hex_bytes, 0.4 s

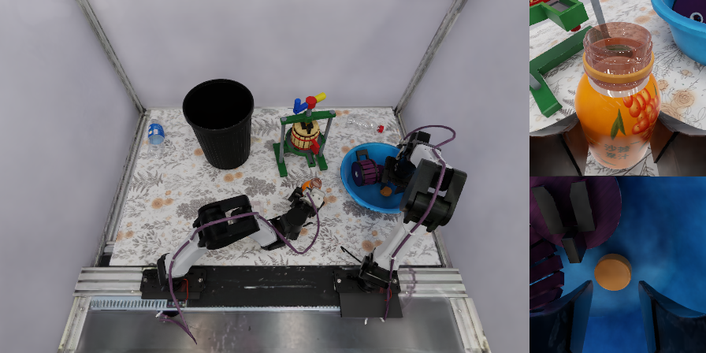R 452 921 501, 3 98 21, 94 4 -33, 50. L 150 886 467, 46 4 89, 86 20 -46, 53. Camera 961, -1 86 51, 100 1 0

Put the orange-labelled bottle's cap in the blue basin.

7F67FB8047F57F680D6DC73881888097687D734DD6
